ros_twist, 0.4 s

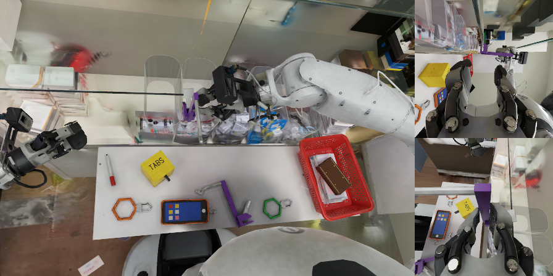R 419 86 325, -4 87 -49, 99 8 8, 16. L 383 360 242, 56 -83 0, 0 0 100, 36. Camera 139 197 855, 34 -23 -91, -7 -97 22

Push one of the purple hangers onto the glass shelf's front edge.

right_twist: {linear: {x: 0.021, y: 0.003, z: -0.004}, angular: {x: 0.11, y: 0.18, z: -0.12}}
right_gripper: {position: 0.000}
left_twist: {linear: {x: 0.003, y: 0.003, z: 0.001}, angular: {x: 0.00, y: 0.00, z: 0.01}}
left_gripper: {position: 0.037}
